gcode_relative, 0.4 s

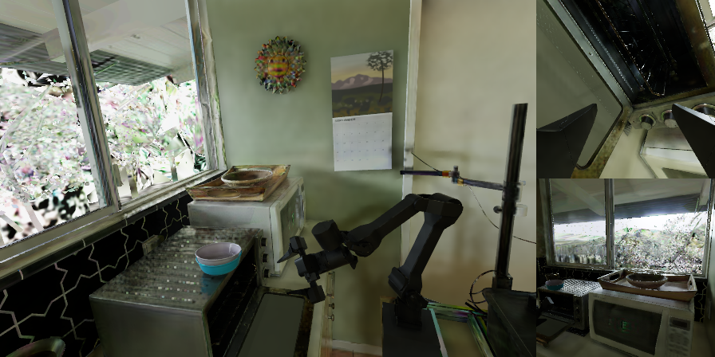R 342 116 167, 88 12 -45, 45 -49 75, 86. Camera 103 763 624, 38 -90 -22, -93 -37 -7

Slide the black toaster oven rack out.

G91 G1 X58.7 Y38.6 Z-5.0 A-15.2 B-3.4 C12.5 S86.0
